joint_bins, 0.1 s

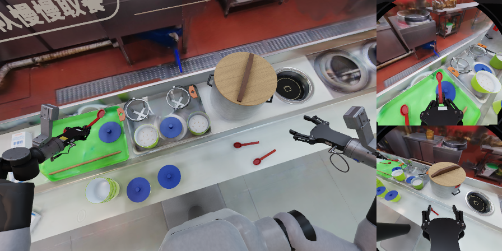R joints -64 46 106 -122 47 59 71, 262 -433 264, 76 30 -57, 38 -92 3, 70. L joints -101 73 102 -86 -70 39 -34, 554 335 133, 56 -42 -71, -61 -80 0, 12. Camera 187 4 845, 32 -11 -94, -31 -95 0

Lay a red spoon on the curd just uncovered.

128 128 128 128 128 128 128 255 109 126 146 115 132 124 115 0
